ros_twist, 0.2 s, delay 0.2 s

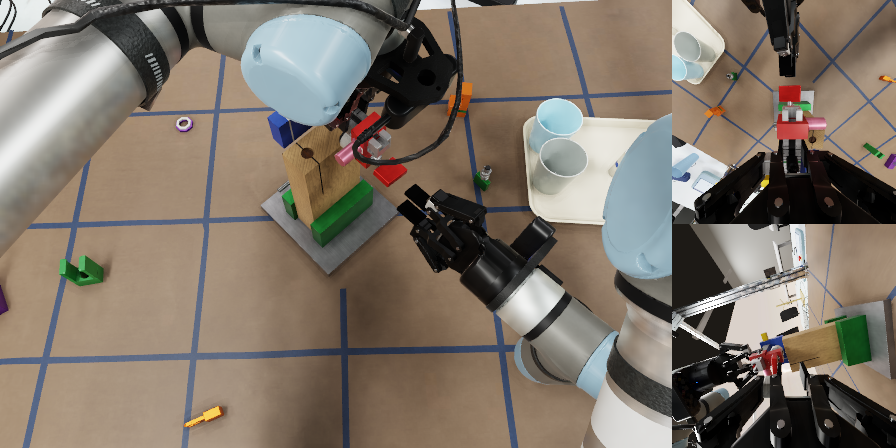R 473 -102 209, 73 68 4, -17 23 -96, 30. L 557 -25 289, 12 11 -99, -67 74 0, 27. Camera 170 -22 809, 41 3 -91, -2 -100 -4

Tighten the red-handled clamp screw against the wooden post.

right_twist: {linear: {x: 0.000, y: 0.000, z: 0.000}, angular: {x: 0.00, y: 0.00, z: 0.00}}
right_gripper: {position: 0.030}
left_twist: {linear: {x: 0.000, y: 0.000, z: -0.011}, angular: {x: 0.00, y: 0.00, z: 0.00}}
left_gripper: {position: 0.000}
